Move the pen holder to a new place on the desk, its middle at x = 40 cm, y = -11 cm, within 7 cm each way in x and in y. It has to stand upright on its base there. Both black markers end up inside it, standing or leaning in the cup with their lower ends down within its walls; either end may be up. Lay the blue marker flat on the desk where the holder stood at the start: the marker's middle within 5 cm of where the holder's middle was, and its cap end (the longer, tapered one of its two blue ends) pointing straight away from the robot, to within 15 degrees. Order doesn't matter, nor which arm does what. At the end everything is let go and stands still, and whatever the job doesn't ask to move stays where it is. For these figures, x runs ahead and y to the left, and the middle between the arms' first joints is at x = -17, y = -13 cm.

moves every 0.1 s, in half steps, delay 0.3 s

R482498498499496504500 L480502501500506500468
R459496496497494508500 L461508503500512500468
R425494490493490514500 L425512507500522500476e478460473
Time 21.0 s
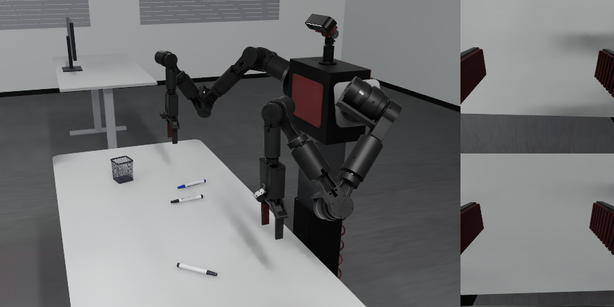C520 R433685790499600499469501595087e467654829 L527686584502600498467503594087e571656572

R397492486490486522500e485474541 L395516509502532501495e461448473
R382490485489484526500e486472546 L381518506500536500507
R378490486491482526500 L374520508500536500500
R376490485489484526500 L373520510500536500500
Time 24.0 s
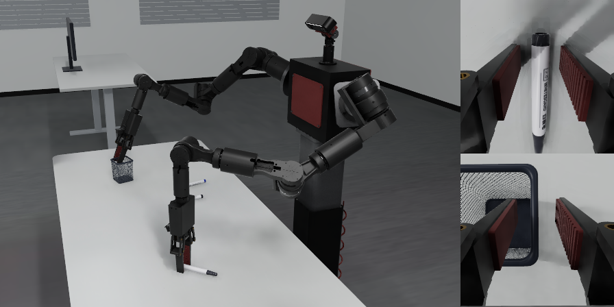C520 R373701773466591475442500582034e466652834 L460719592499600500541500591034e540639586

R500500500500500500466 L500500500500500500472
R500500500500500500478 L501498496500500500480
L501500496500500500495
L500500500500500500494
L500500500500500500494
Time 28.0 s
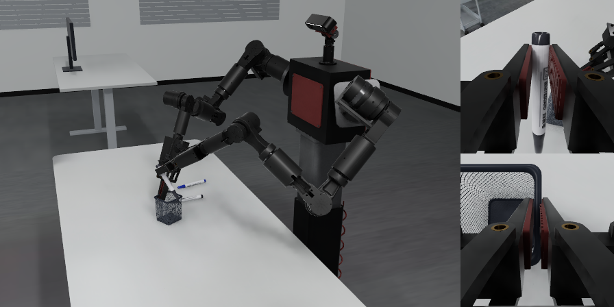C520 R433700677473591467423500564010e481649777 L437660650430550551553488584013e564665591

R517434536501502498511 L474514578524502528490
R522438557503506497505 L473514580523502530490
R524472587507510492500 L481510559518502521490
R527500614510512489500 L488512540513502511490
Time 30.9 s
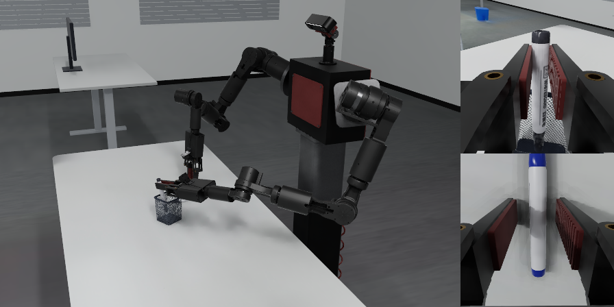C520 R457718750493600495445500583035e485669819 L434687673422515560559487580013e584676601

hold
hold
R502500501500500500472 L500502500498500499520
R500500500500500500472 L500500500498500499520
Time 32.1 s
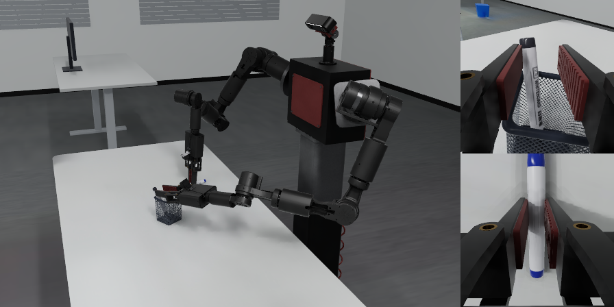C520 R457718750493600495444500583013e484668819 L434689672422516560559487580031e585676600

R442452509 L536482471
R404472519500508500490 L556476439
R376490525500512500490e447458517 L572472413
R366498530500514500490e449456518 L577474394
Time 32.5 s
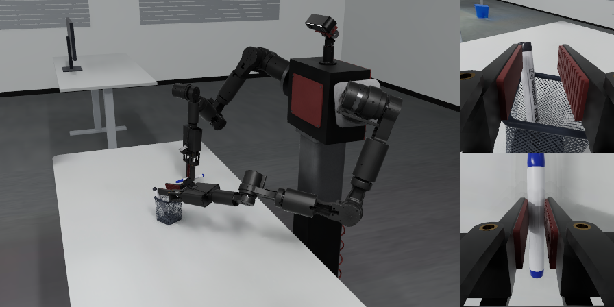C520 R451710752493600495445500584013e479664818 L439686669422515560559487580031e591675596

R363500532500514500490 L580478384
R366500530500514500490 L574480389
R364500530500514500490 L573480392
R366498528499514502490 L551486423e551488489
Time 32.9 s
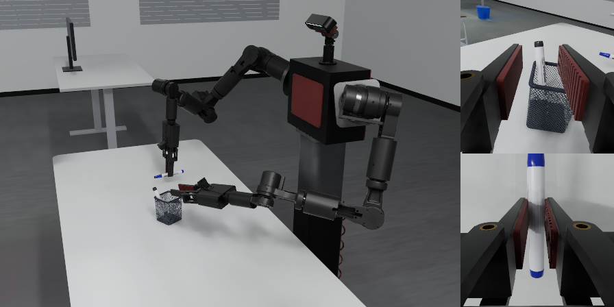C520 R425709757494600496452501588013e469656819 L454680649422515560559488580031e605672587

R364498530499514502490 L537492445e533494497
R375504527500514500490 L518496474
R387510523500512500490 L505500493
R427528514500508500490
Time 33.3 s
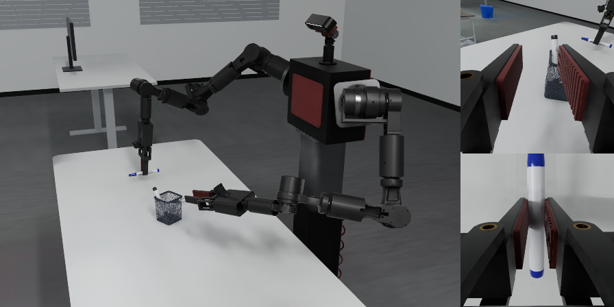C520 R397710763493600496460501592013e461645816 L465676633422516560559488580031e616669581

R466540507
R486536503
R497528503
R498512499
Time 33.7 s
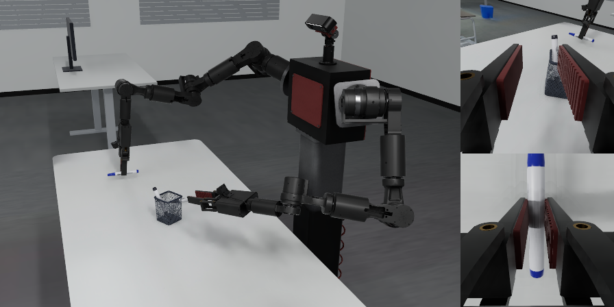C520 R380715766492600496465501594013e456636810 L466676632421516560559488580031e618669581

hold
hold
hold
hold
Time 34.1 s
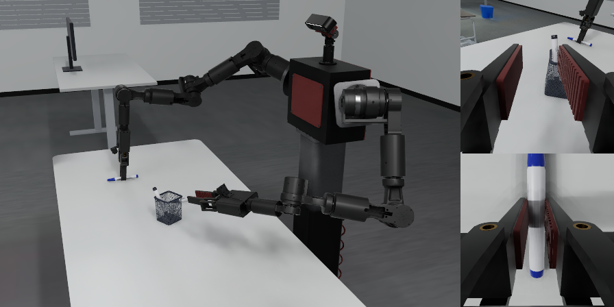C520 R380718766492600496466501594013e456636809 L466676632421516560559488580031e618669581

R502492501500502500540
R503484499500502500540
R506466494500500500537
R512456490500498500517
R542454466
R573462445499498504500
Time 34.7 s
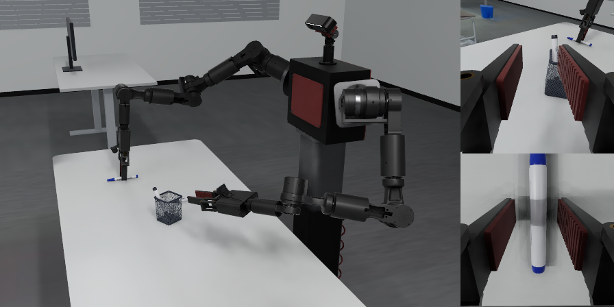C520 R381715766493600497466500594051e456637809 L466676632421516560559488580031e618669581

R592472427498494506500
R604482423498494506500
R607482422498494506500
R606480419498494506500
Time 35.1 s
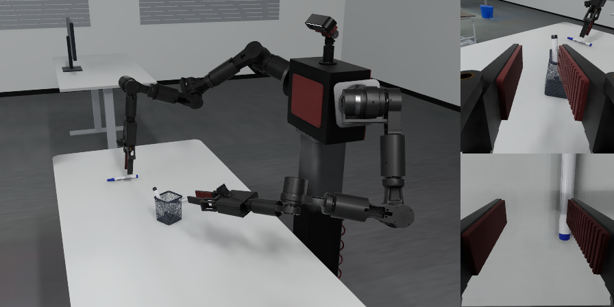C520 R393706757490599496466500594054e459641809 L466676632421516560559488580031e618669581

R606482419499494504500
R608480418499494504500
R608478418496494505500
R608478420496494505500
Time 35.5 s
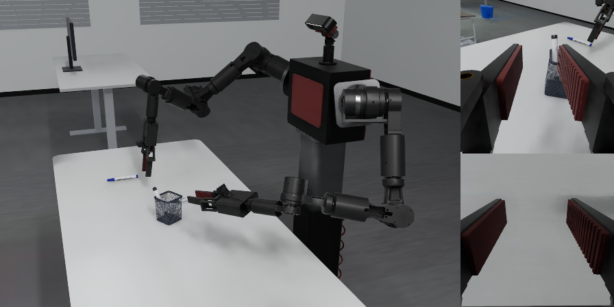C520 R415702740487599495463500593054e466649804 L466676632421516560559488580031e618669581

R610480419499496504500
R609478416498494506500
R597496433499494504500
R585514452499496504500
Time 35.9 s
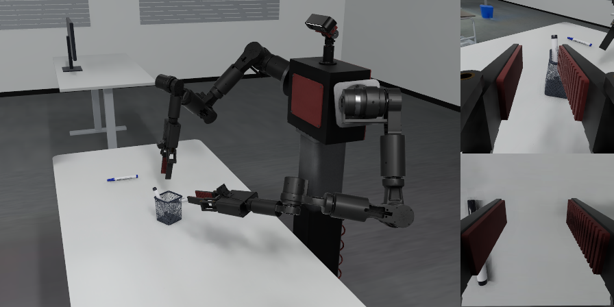C520 R437698724484598493462500592054e473653794 L466676632421516560559488580031e618669581

R559528479
R537536496
R518524504
R506508502
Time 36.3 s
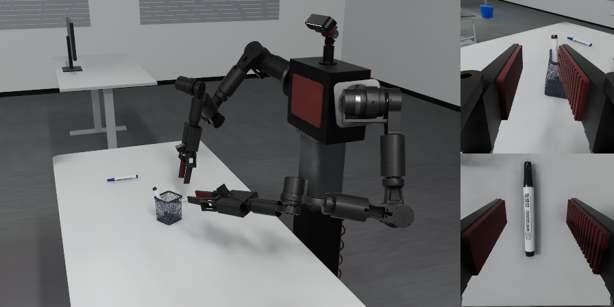C520 R455700714482598492459500591054e480655787 L466676632421516560559488580031e618669581

hold
hold
R508518501500500500482
R518536504500502500482
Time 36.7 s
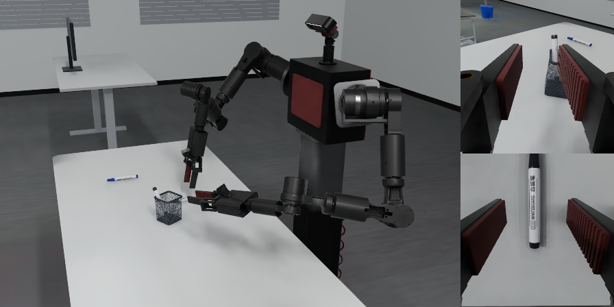C520 R457703715482598492459500591054e483658788 L466676632421516560559488580031e618669581

R530558511500500500488
R535570515
R529558513
R518534509
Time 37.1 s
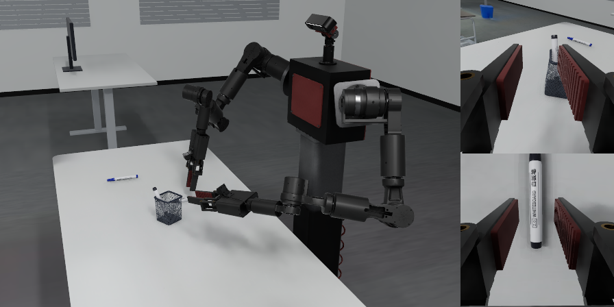C520 R459709715481598492460500592033e485661790 L466676632421516560559488580031e618669581

R509516503
R504504501
hold
hold
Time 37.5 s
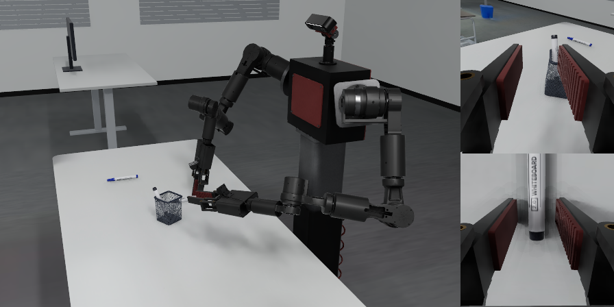C520 R464718717482598492459500591034e489665794 L466676632421516560559488580031e618669581

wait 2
R500500500500502500472
R498500499500502500472
R500500500500500500482
hold
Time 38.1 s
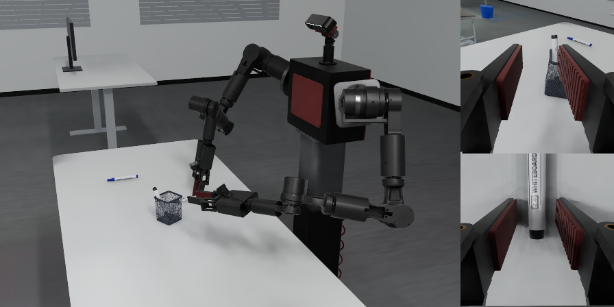C520 R464718717481598492460500592025e489666795 L466676632421516560559488580031e618669581

R500500500500500500495
R500500500500500500495
R500500500500500500495
R500478500
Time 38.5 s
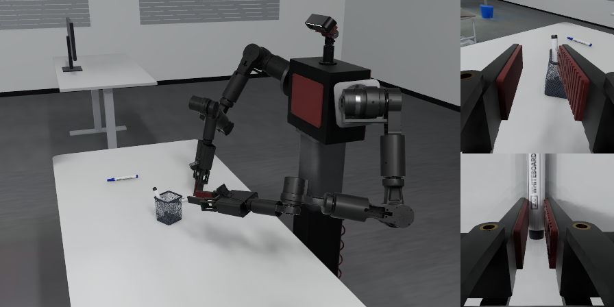C520 R464718717481598492460500592013e489665794 L466676632421516560559488580031e618669581

R499456497499502497490
R493422483494510487490
R491398473491518478490
R485390459487528470490
R485396452486532463490
R485402448483534460490
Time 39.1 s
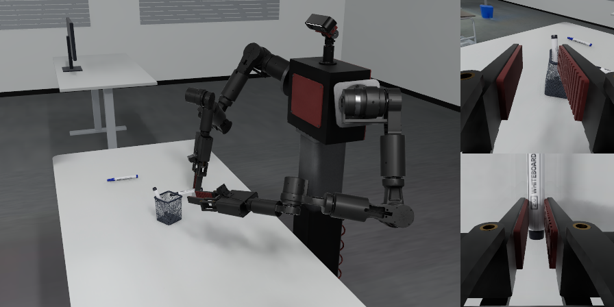C520 R463704715489599490467506594013e486660787 L466676632421516560559488580031e618669581

R483406447483536460490
R484412445483536458490
R484416443482536455490
R484426443481540453490
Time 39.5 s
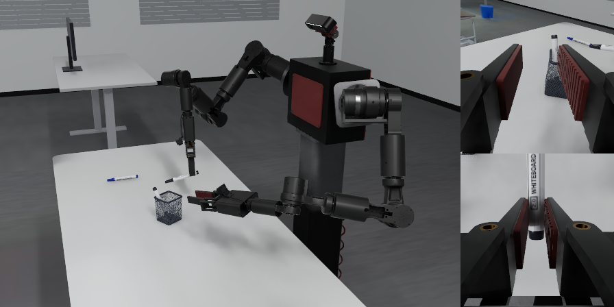C520 R459684705513597479496522597013e481648774 L466676632421516560559488580031e618669581

R482432443481540453490
R479448439481540453490
R478460437480542450490
R480476438478544448490
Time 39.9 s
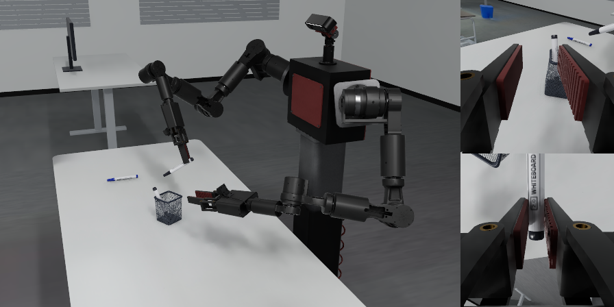C520 R456669694535585460532529590013e479638767 L466676632421516560559488580031e618669581

R480486438478544448490
R481500440480542448490
R481508442479540452490
R488510457485530465490
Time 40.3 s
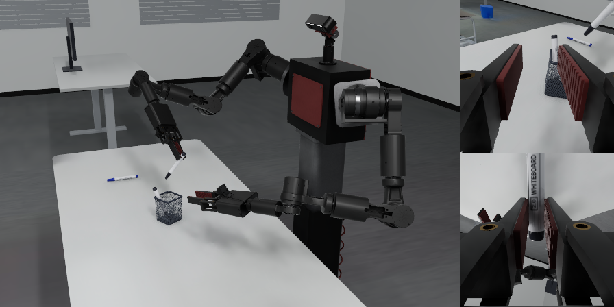C520 R451662680546561436569521569013e480636764 L466676632421516560559488580031e618669581

R493508472490520475490
R498502487496510488490e511518506
Re501512509
hold
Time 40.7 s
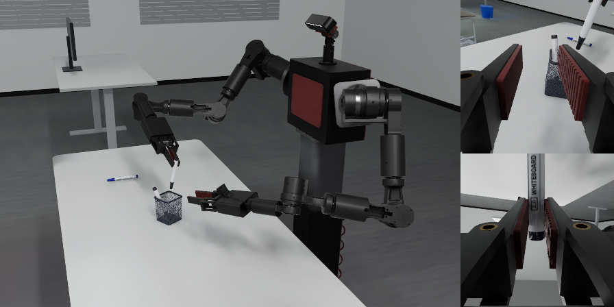C520 R448664671543542420586507550013e484641763 L466676632421516560559488580031e618669581

hold
hold
hold
R497520503
